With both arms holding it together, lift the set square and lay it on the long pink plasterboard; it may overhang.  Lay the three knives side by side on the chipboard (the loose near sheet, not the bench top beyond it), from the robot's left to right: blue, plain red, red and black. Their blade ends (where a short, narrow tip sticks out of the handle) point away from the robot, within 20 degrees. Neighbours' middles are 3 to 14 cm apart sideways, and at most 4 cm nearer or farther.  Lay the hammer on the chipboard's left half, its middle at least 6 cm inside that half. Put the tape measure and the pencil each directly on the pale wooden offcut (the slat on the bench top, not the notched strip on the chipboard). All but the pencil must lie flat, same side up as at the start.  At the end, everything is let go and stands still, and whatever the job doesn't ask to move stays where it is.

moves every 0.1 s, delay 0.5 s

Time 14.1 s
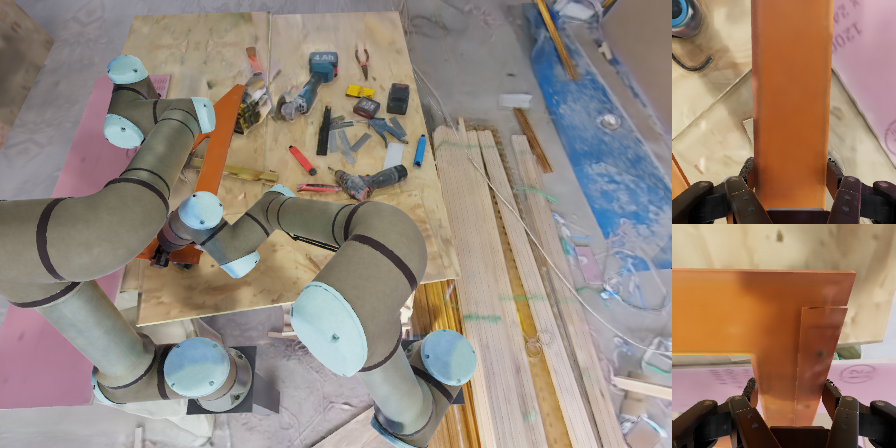C561 R386724351437577510492506401064 L384721424494600506416492553067

R486503496500499500490 L483503494
R487502496 L484503495500499500490
R487503495 L484503494
R487503495 L485504494
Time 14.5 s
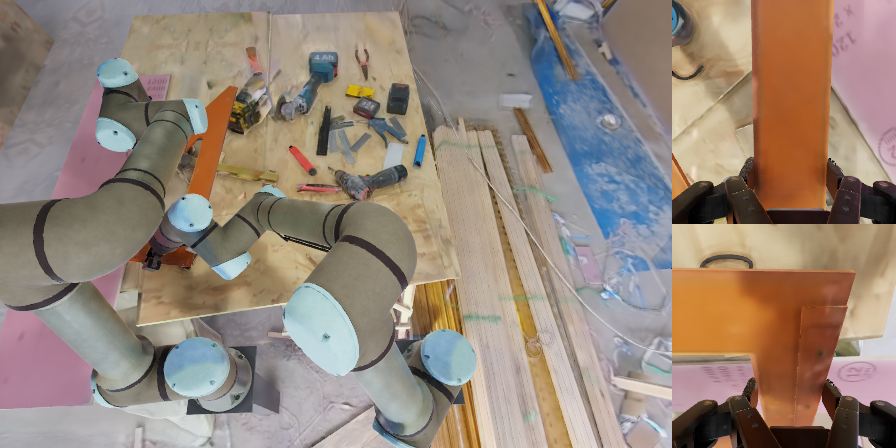C561 R381725349437577509493506400064 L378722423494600506415492553067

R486503495500499500490 L484504494499499499490
R486503496 L484505495
R486504496 L484504495
R486504495 L484504494
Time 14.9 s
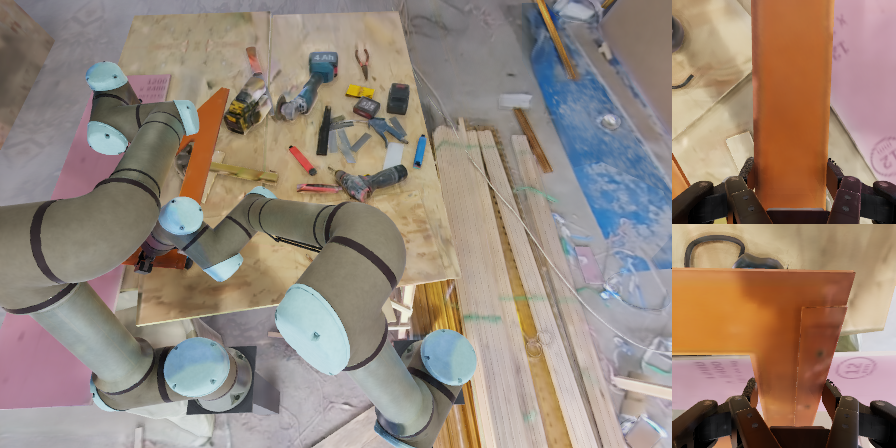C561 R377725348437577508494506400064 L372723421494600506415492552067

R487503495 L484504494500499500490
R487503496500499500490 L484503495
R487504496 L484504495
R486504495 L484504494
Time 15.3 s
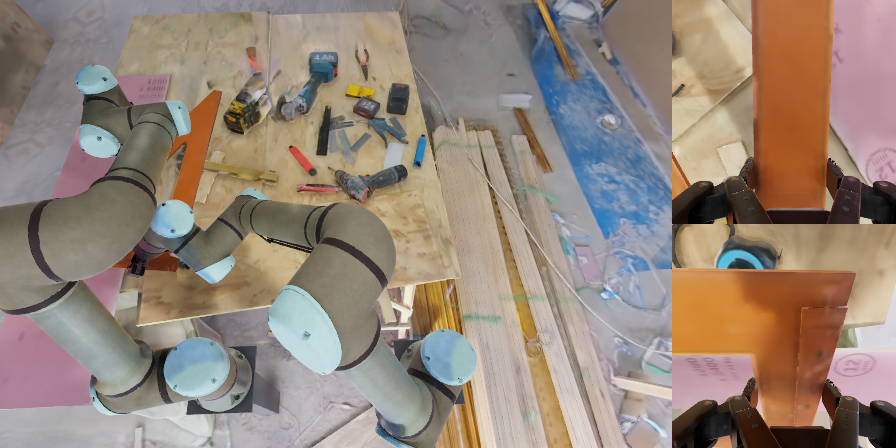C561 R372727346437577508495506400064 L367724419495600506414493551067

R487504495500499499490 L485505494500499500490
R487504495 L484505494
R487505496 L484506495
R486504496 L484505494499499499490
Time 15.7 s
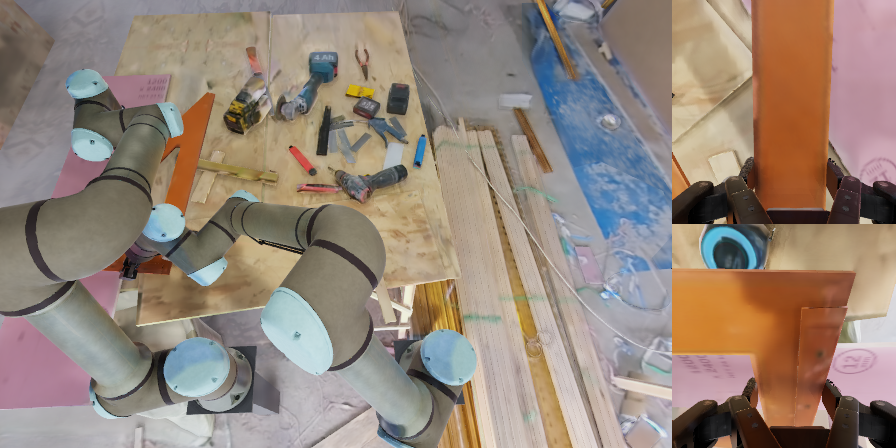C561 R367728344437577507495506400064 L361725418495600506414493550067

R486504496499499500490 L484505495
R487503496 L484504494
R487505496 L485505495
R488505496 L485505495500499500490
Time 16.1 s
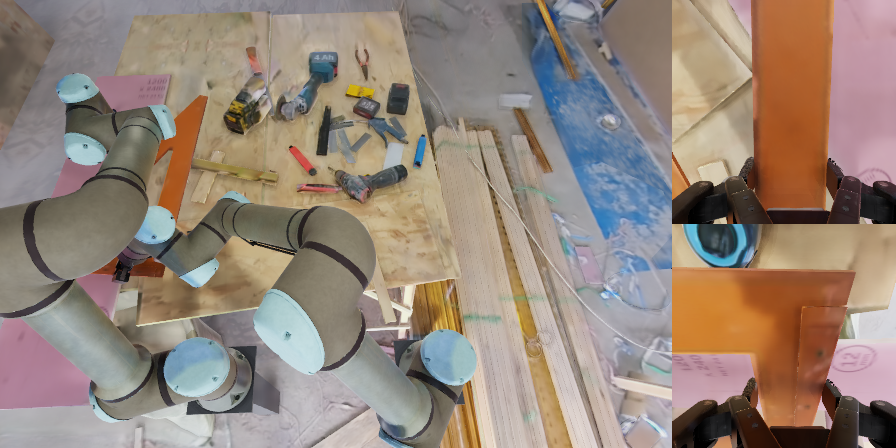C561 R362729342438578506497505400064 L356727416495600506413493549067

R487506496 L485506495
R487505496500499499490 L484505494
R487505496 L484505494500499500490
R487505496 L484506494
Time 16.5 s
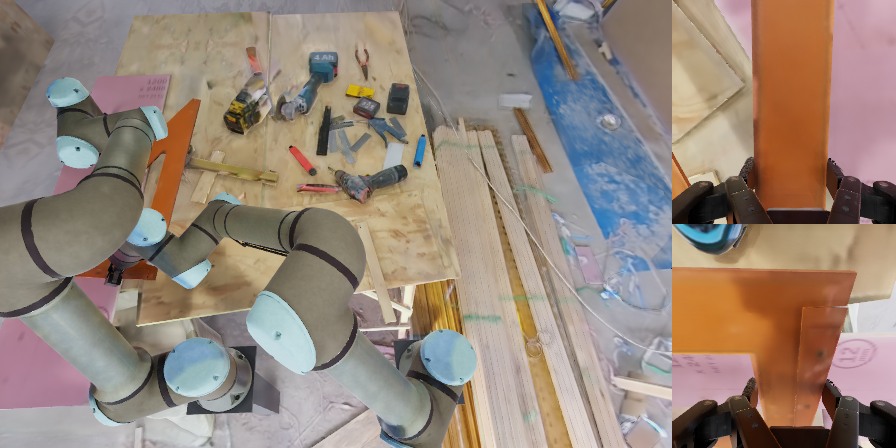C561 R357731341437578505498504400064 L350729414496600505413494549067

R487506496 L485506494499499499490
R487505496 L485506495
R488505496 L485506495
R488506496499499499490 L485507495
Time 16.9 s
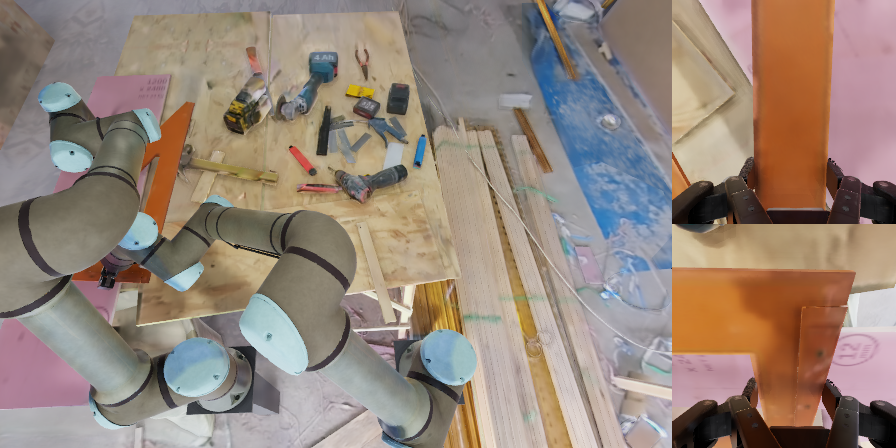C561 R353732339438578504498504400064 L345731413495600505412494548067

R487506496 L484506495500499500490
R487506496 L484506495
R488506496 L485506494
R488506496 L485506495499499500490
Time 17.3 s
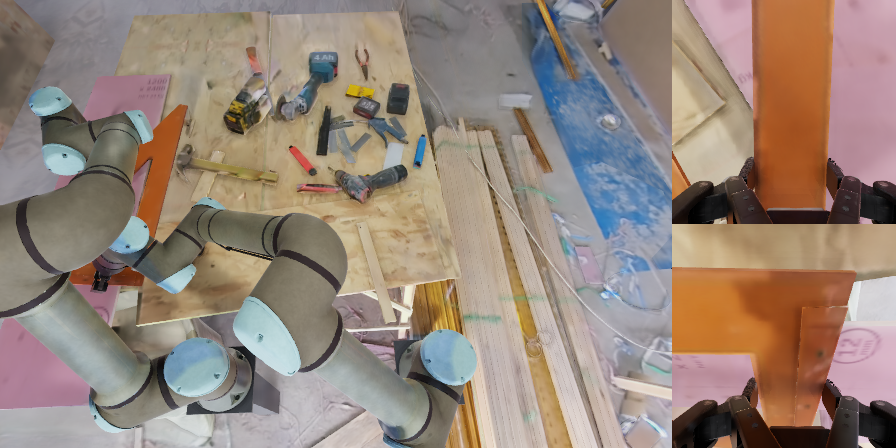C561 R348734338438578504499504400064 L340733411496600504412495547067

R487506496500499500490 L484506494
R487506496 L484507495
R488507495 L485507494500499499490
R488507496500500499490 L486507495
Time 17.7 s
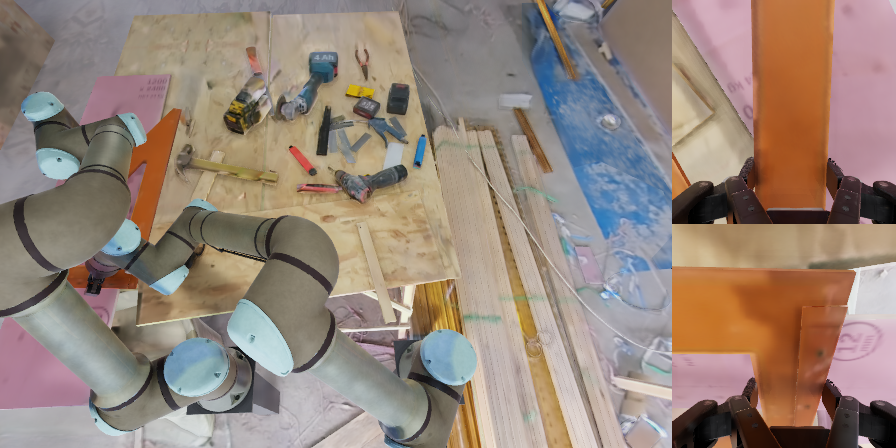C561 R343736336438579503500503400064 L335735409496600504412495546067

R488506496 L485507494
R488507496499499499490 L485508495499499500490
R488507496 L485508495
R488507496 L485508495
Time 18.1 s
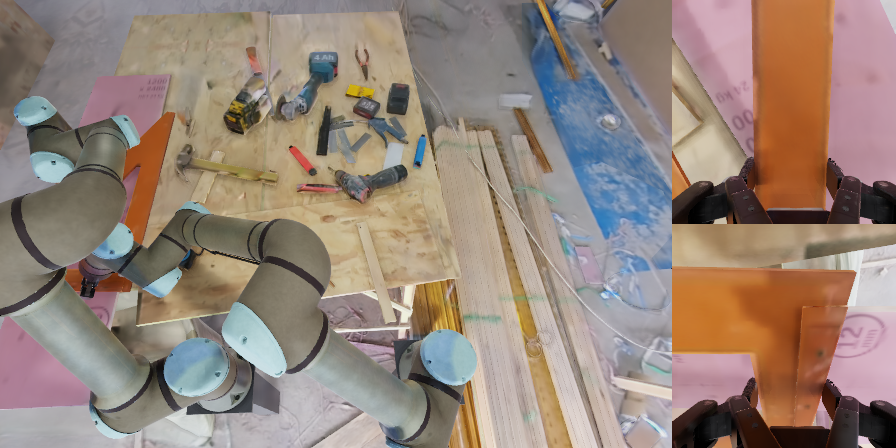C561 R339738335438579502501503400064 L330738408496600503411495546067

R488507496 L485507494500499499490
R488507496 L486507494
R488507496500499499490 L485507495
R488507496 L486508495
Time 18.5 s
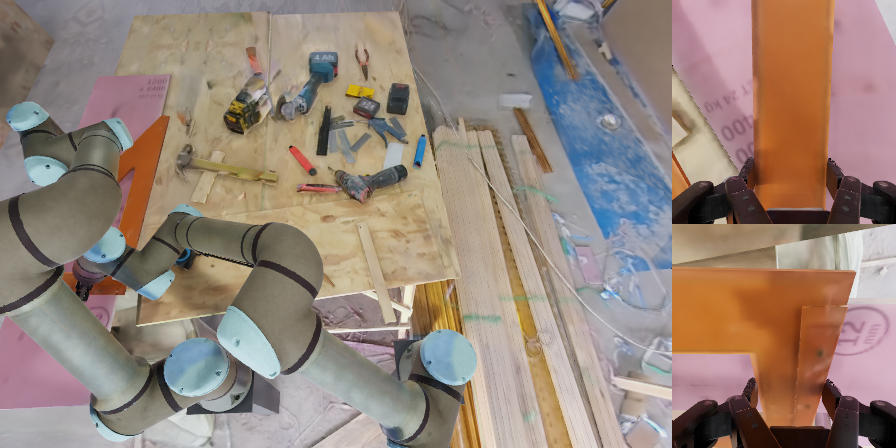C561 R335741333439579501502503400064 L325740406497600503411496545067

R488507496 L485509495499499500490
R488507496499500499490 L486509494
R488507496 L486509494
R488507496 L486508494499499499490
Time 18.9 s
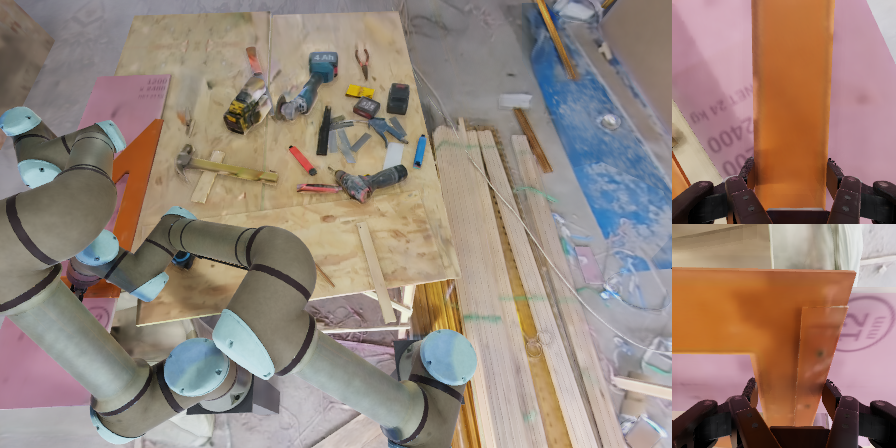C561 R330743332439579500503502400064 L319743405498600502410497544067

R488508496500499500490 L485508494
R489508496 L486508495
R493505498 L491506496
R494505498499500499490 L492505497
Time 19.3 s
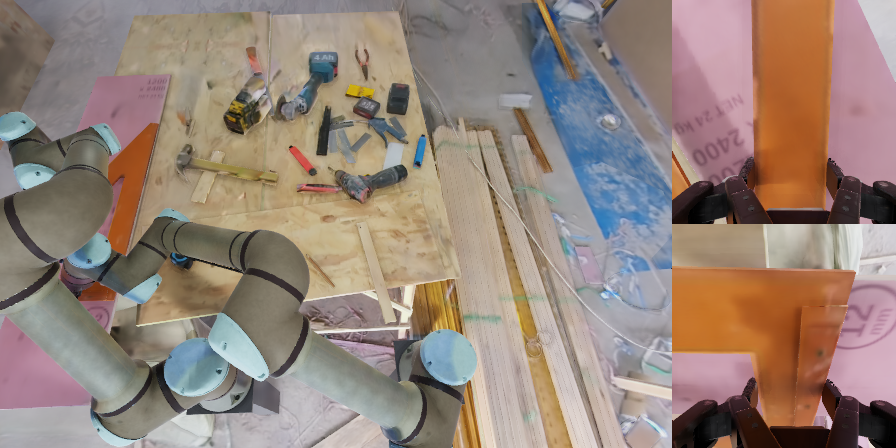C561 R326745330440580499503502400064 L315746403498600502410498543067

R494504498 L491505497500499499490
R492506497 L489506496
R493506498 L491506496
R493506498 L492505496
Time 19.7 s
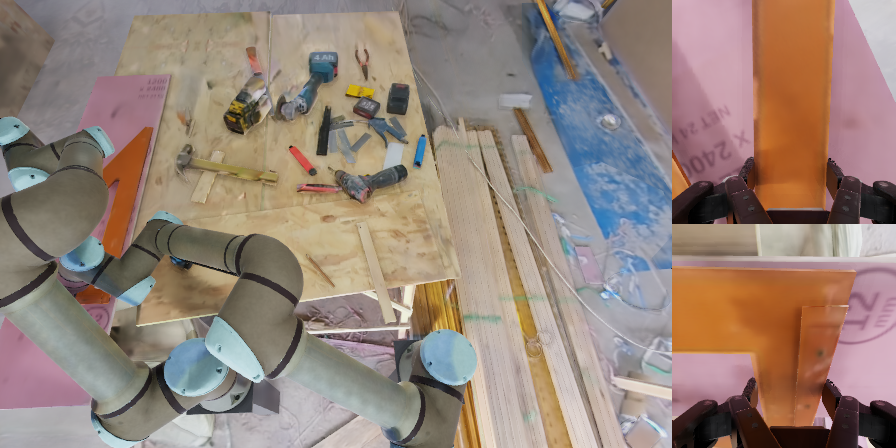C561 R322748329440580498504501400064 L310749401499600501409499542067

R494505498500499499490 L492505497
R495504498 L493504497
R495504499 L494504497
R496504499 L494503497499500500490
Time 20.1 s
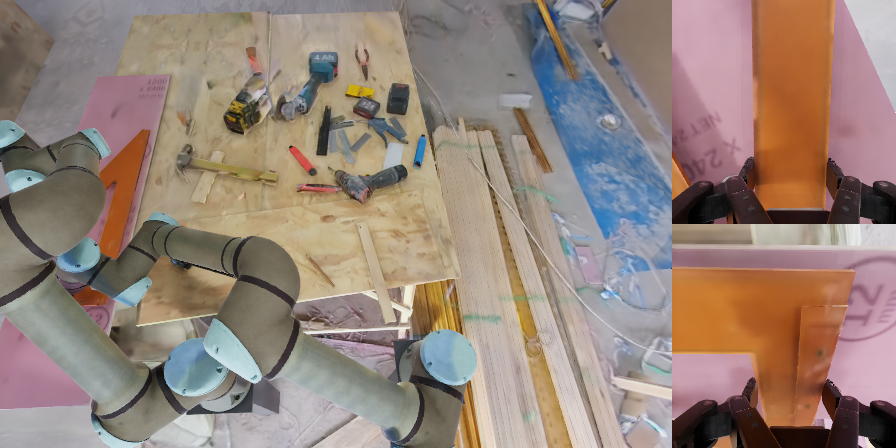C561 R319749328441580498505501400064 L307751401500600501409500542067

R496503499 L494503498
R497503499 L495503498
R498504499 L496504498
R499504500 L497504499
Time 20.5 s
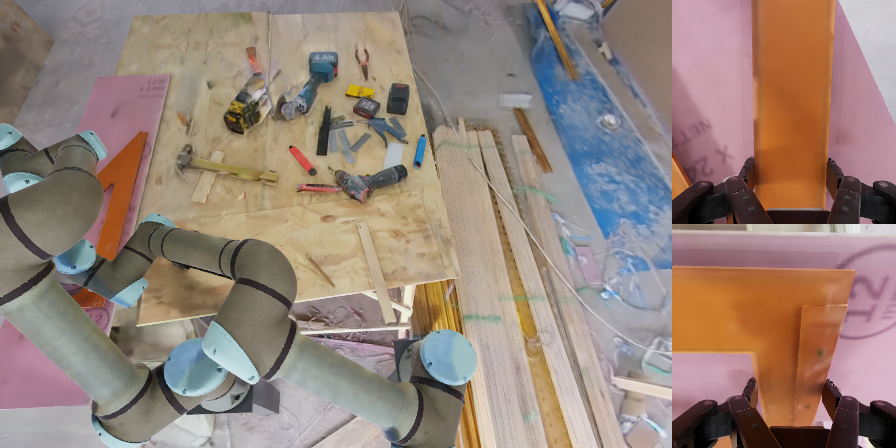C561 R317751327441581497505500400064 L305753400500600501409500542067

R500504500 L498504499
R500504500 L498504499
R500504500 L498503499
R500504500 L498503499
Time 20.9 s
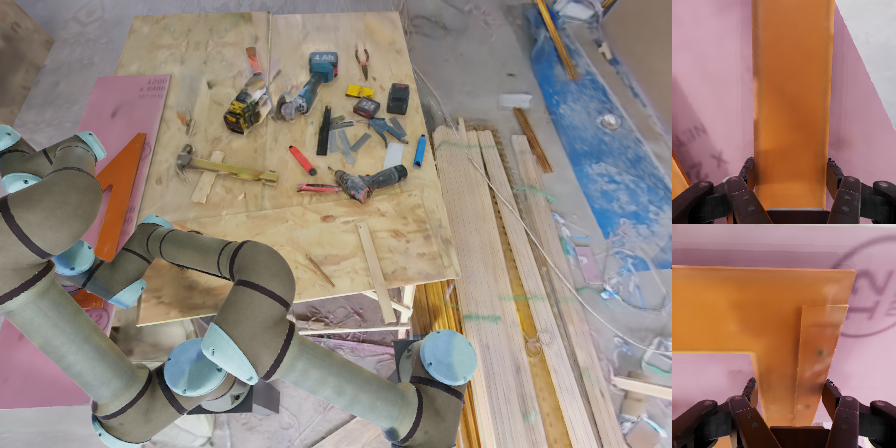C561 R316752327441581497506500400064 L303754399500600500409500542067

R500504500 L499503499
R500504500 L499503499
R500504500 L499504499
R500504500 L499504499
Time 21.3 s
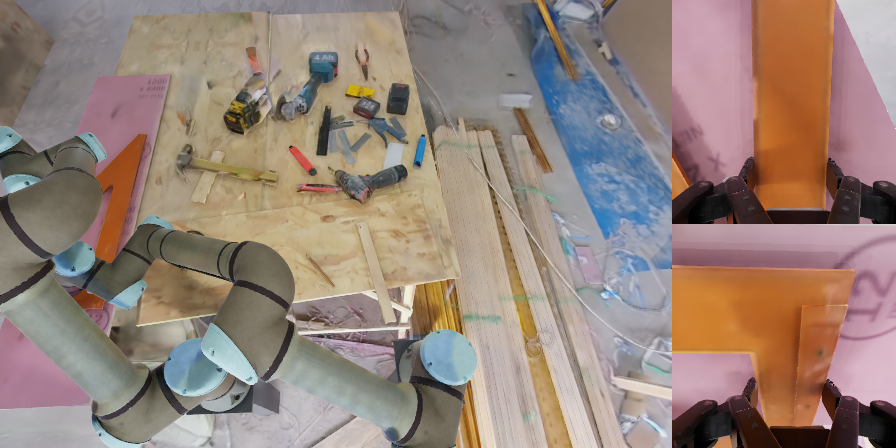C561 R316753327441581497506500400064 L303755399500600500409500542067

R500504500 L499504499
R500504500 L499503499
R500503500 L499503499
R500503500 L499503499
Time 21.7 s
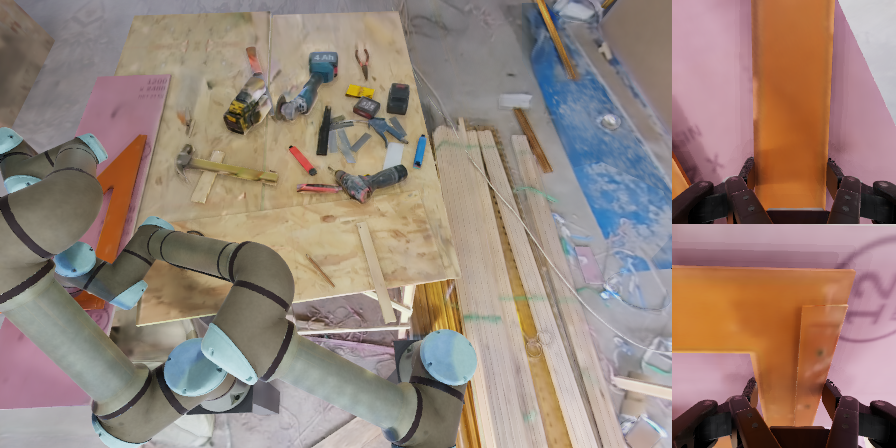C561 R316754327441581497506500400064 L303756399500600500409500542067

R500503500 L499503499
R500503500499500500518 L499502499500499500516
R500502500499500500518 L499501499500499500516
R500501500499500500518 L499501499500499500516
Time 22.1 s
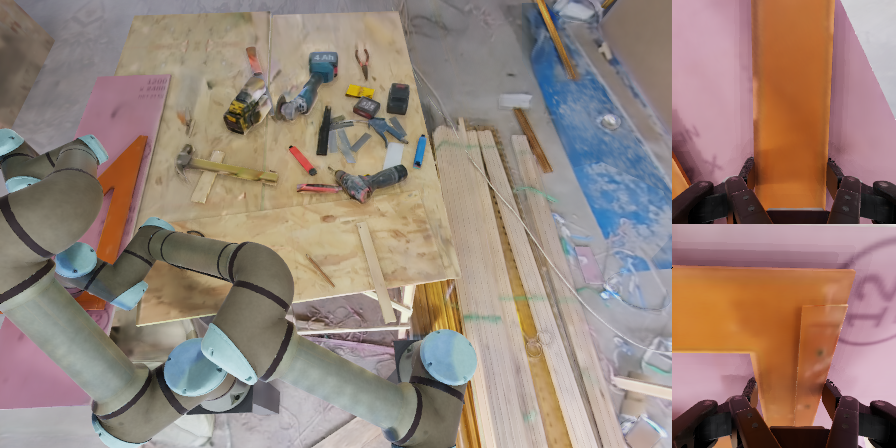C561 R316755327441581497506500400064 L303757399500600500409500542067

R500502501500500500514 L500500500500500500511
hold
hold
hold
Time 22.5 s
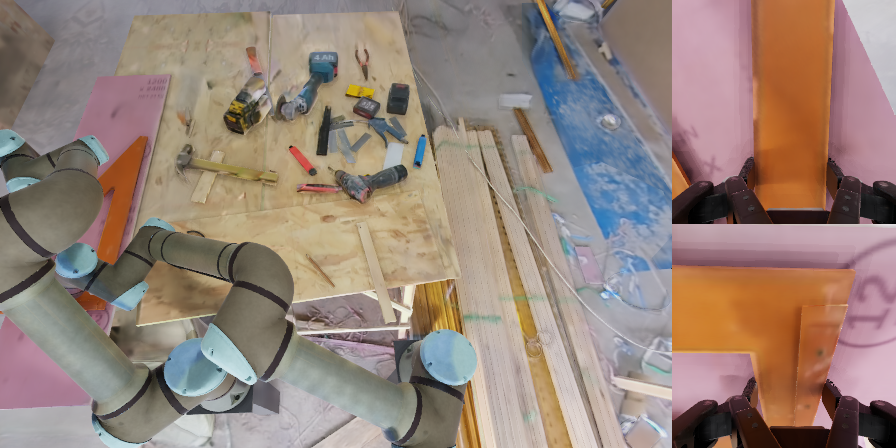C561 R316755327441581497506500400066 L303757399500600500409500541069

hold
hold
hold
hold
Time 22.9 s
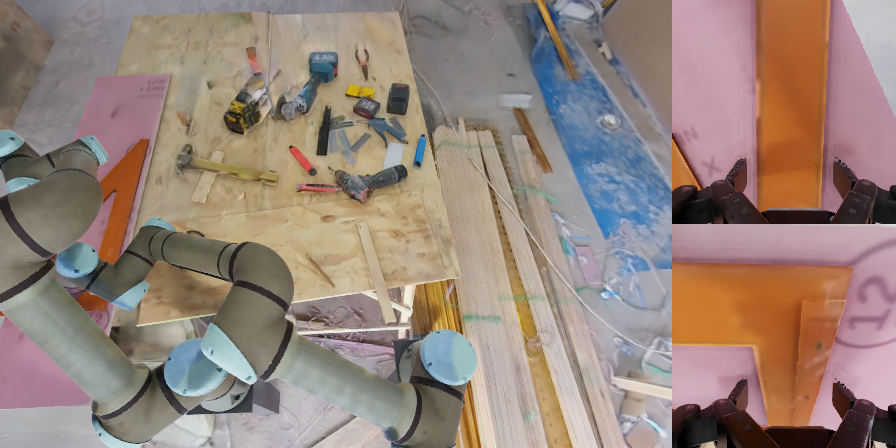C561 R316756327441581497506500400081 L303757399500600500409500541083

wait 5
R508487500 L500479500
R515475501 L500458500
R521463502500500500470 L499437501500508500484
R520461504500500500470 L499432501500516500484
R520461504500500500471 L499430501500522500485
R520461505500500500485 L500430500501522500500
R513474503 L499455500501514500500
R506488501 L500479500501506500500
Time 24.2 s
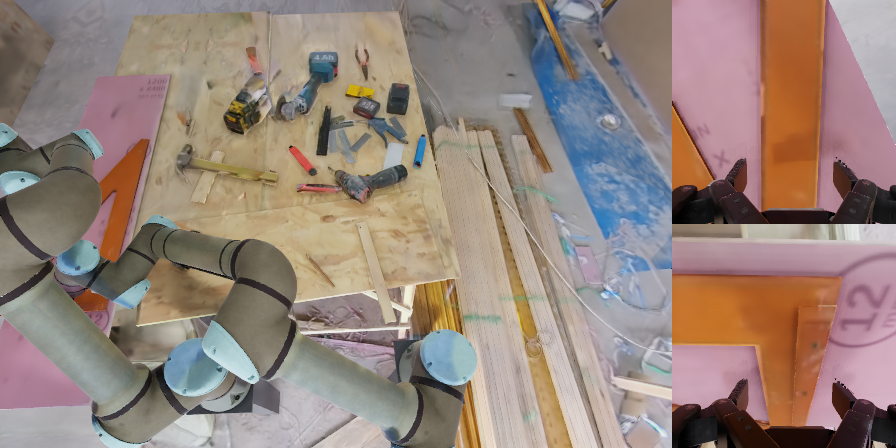C561 R319751327441581496506500400081 L303749399500600499409500542082

R500498500 L499498500
hold
hold
hold
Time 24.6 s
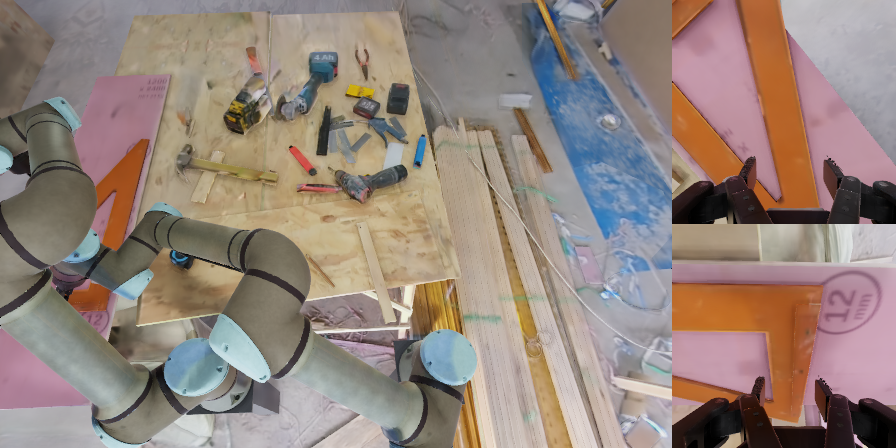C561 R326738328441581496506500400051 L303725399501600499422501562067

hold
R505500510501501499500
R520501539503502497500
R543504581505504493500
R571506620507505489500
R554504586505504492500
R573505596505505490500
R602508612505505486500
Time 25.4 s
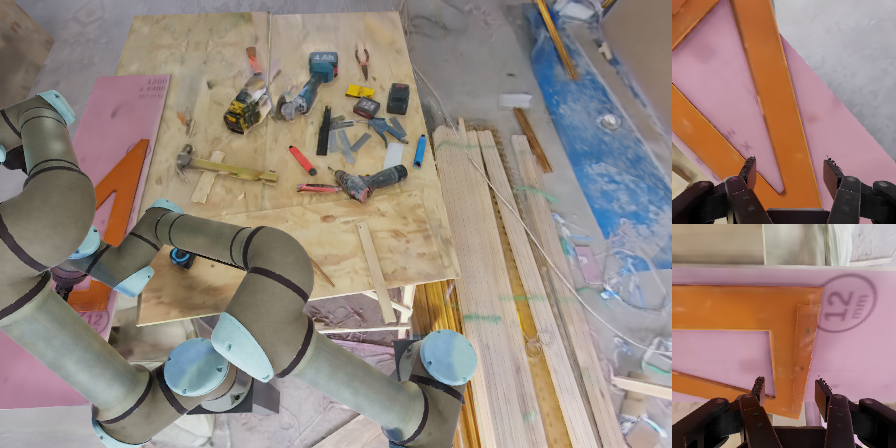C561 R328737331442581497505500400052 L303723399501600500423500564067

R592506599504505488500
R607506592503504487500
R633507592501504485500
R619506581501503486500
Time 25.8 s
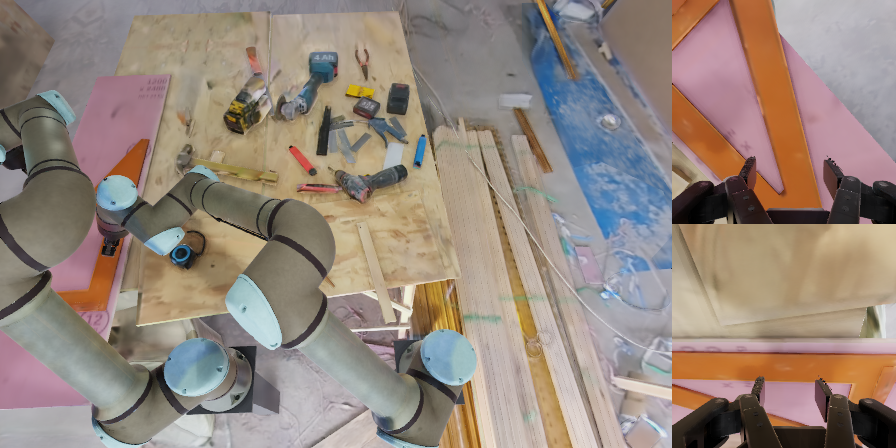C561 R349738363451587506500507400052 L303723399501600500423500564067

R621505562499503487500
R637507553497503486500
R622506545497503488500
R611504527496502490500
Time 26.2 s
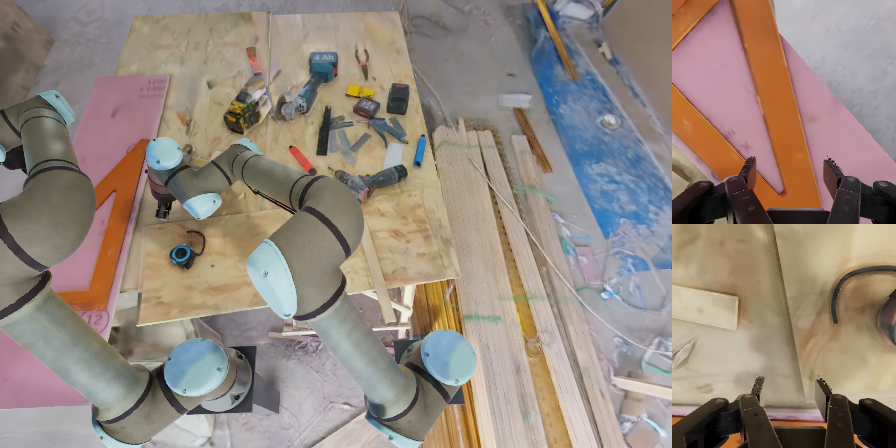C561 R387741398467594512496511401052 L303723399501600500423500564067

R611504517494502490500
R638505515492502489500
R602503503493501492500
R563502498496500495500
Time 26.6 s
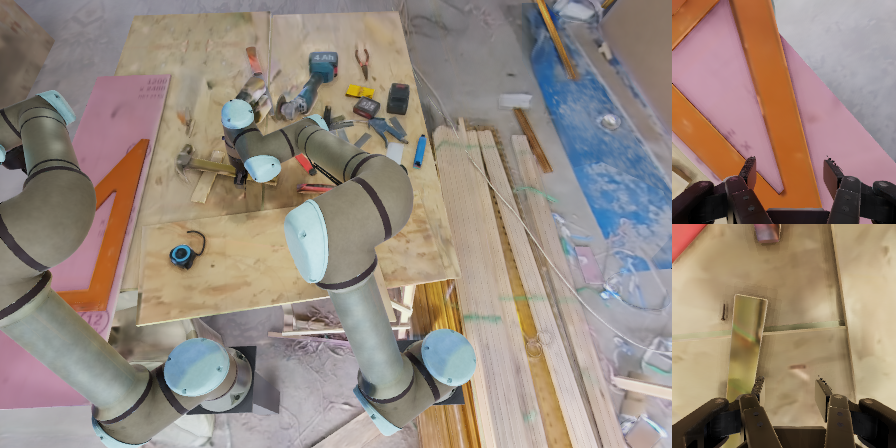C561 R437743422485598510494509401052 L303723399501600500423500564067

R527500499
R506500500
hold
hold
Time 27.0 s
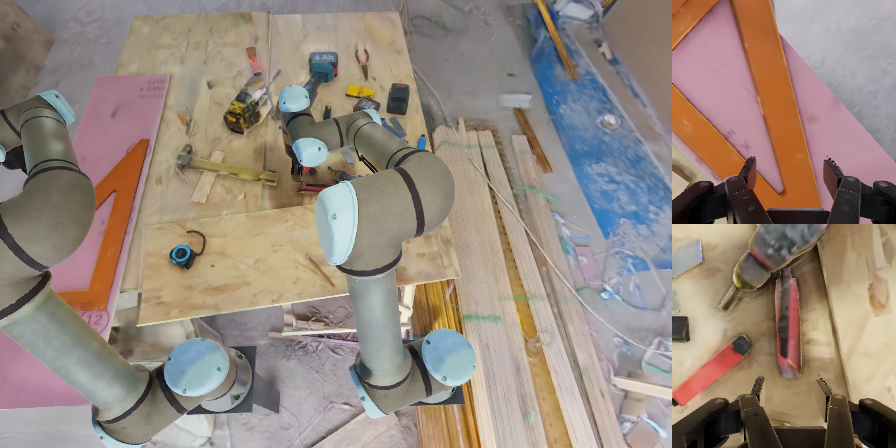C561 R479745426497600502492502400052 L303723399501600500423500564067

hold
R500519501
R501553502500498500500
R502568501
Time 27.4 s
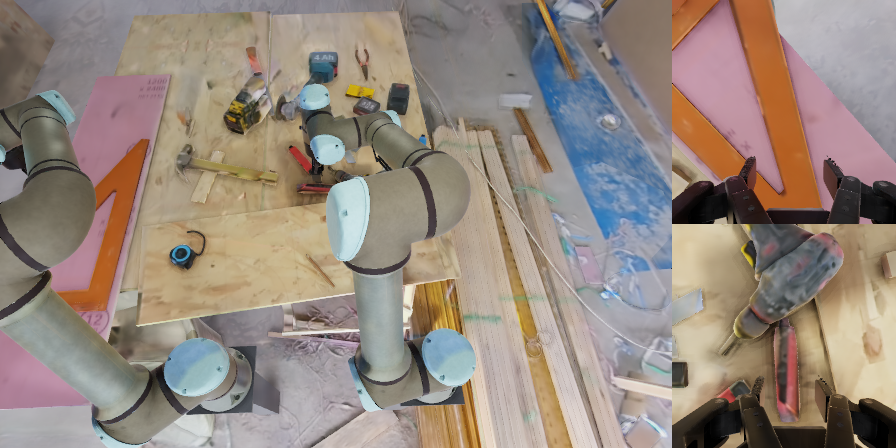C561 R490745426500600500492500400052 L303723399501600500423500564067

R502545500
R501514499
hold
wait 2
R501502500
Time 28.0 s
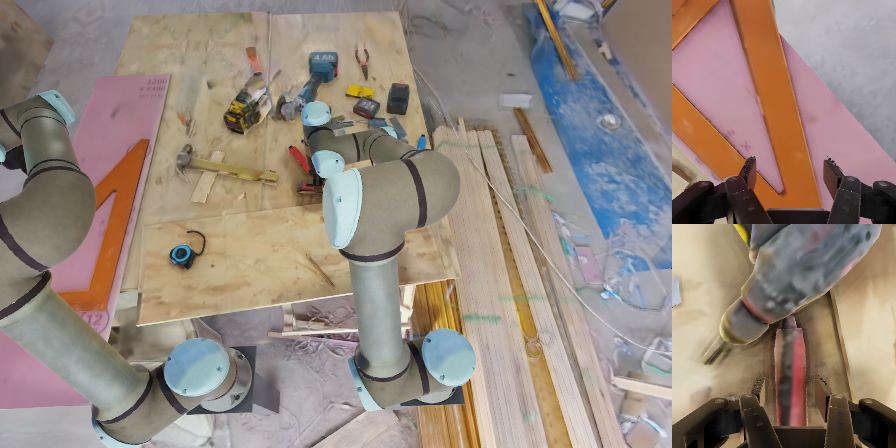C561 R490761426500600500494500400052 L303723399501600500423500564067

R501503500
R500503500500499500460
R500503499500499500460
R500502500500499500460
R500502500500500500462
R500501500500500500466
R500501500500500500466
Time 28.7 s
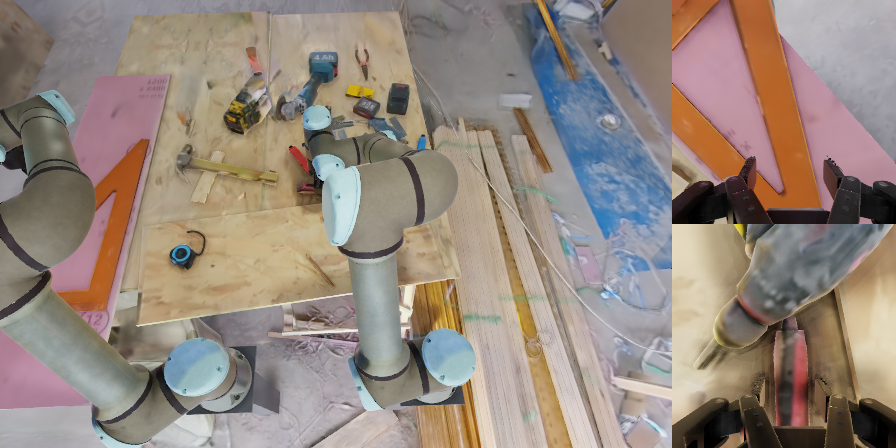C561 R490763426500600500494500400052 L303723399501600500423500564067

R500501500500500500466
hold
hold
hold
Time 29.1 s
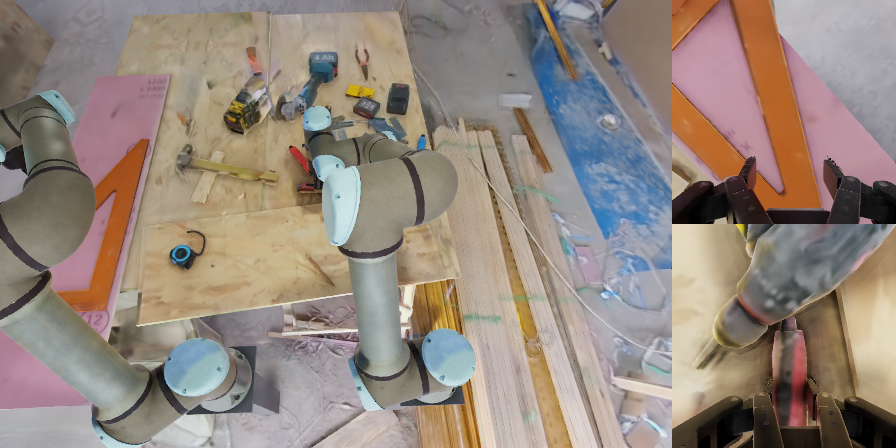C561 R490763426500600500495500400033 L303723399501600500423500564067

hold
R495499499
R491496499
R492479499
R496462501
R499450501
R499449501
R511450494500492500490
R523449488500484500490
R521467490500464501490
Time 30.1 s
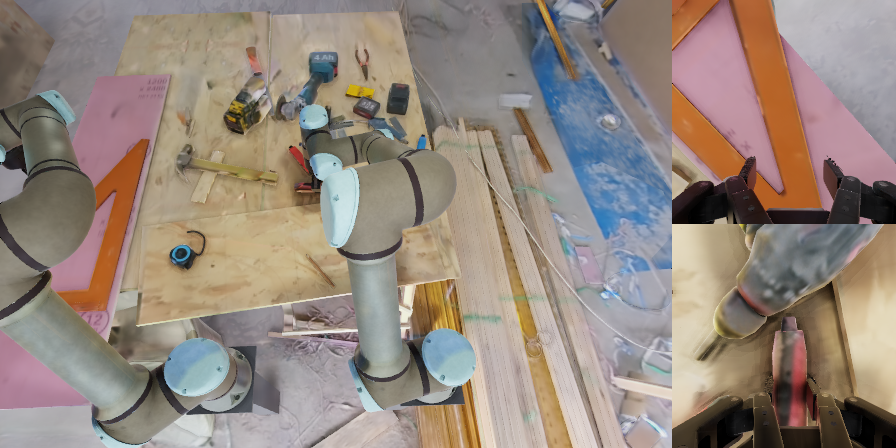C561 R488760426500600500495500400033 L303723399501600500423500564067

R509485496500450501490
R499499500500440500490
R500499500500440500490
R500499500500441500490
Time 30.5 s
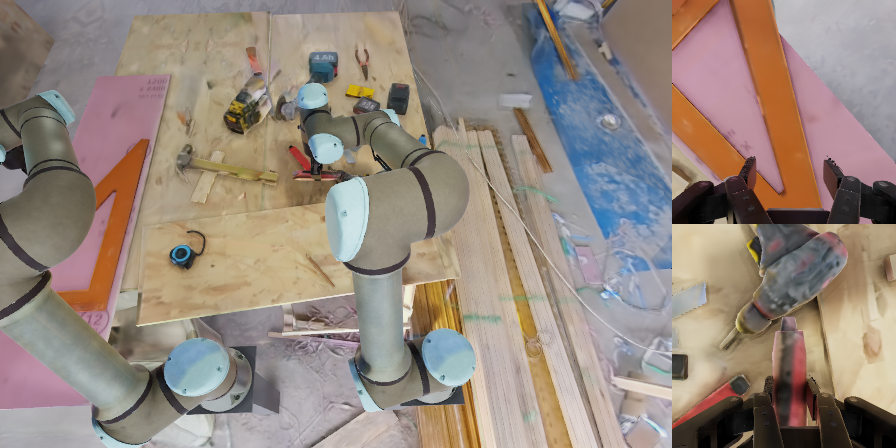C561 R490742425501600500500500400033 L303723399501600500423500564067

R500499500500440500490
R500499501500440500490
R500499501500440500490
R499499500500462500490
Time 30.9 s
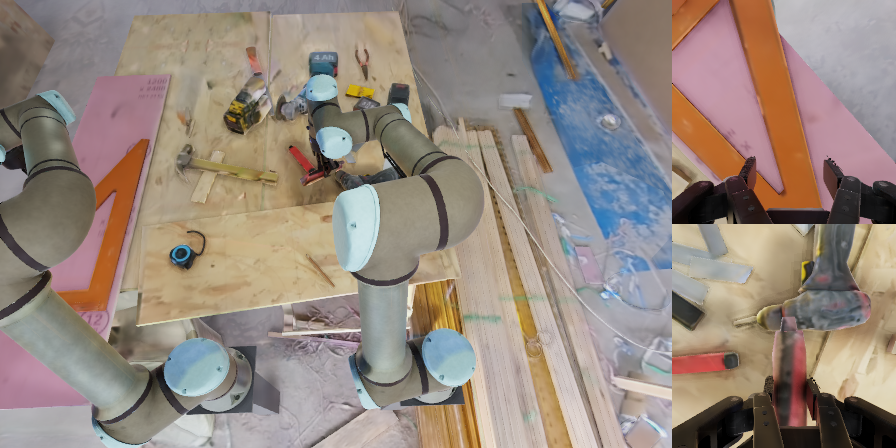C561 R494736423500600500558500419033 L303723399501600500423500564067

R499500500500484500490
hold
hold
hold
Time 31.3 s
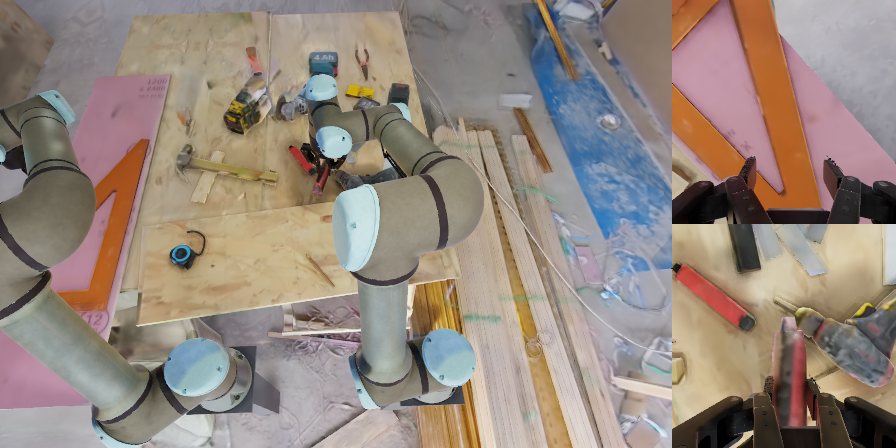C561 R494736423500600500598500481033 L303723399501600500423500564067

hold
R508499499
R531499497
R564499492500498500490
R592499483
R609502470500497500490
R615506456500497500490
R611510444500496500490
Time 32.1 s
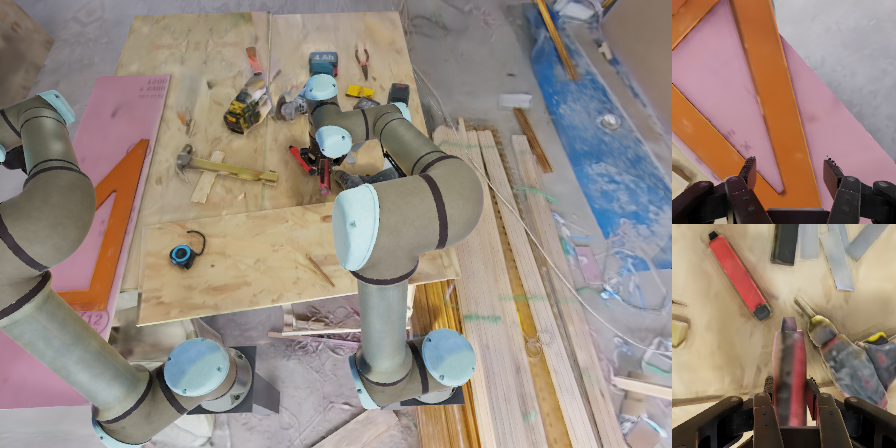C561 R496737423500600499600500505033 L303723399501600500423500564067

R598514435500496500490
R581516433500497500490
R562517438500497500490
R544514449
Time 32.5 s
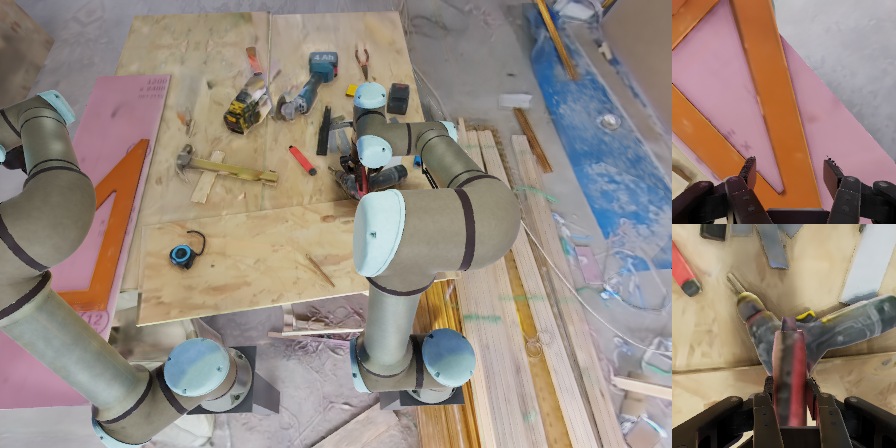C561 R528737414500600499600500508033 L303723399501600500423500564067

R525510467
R510504486
R503501497
hold
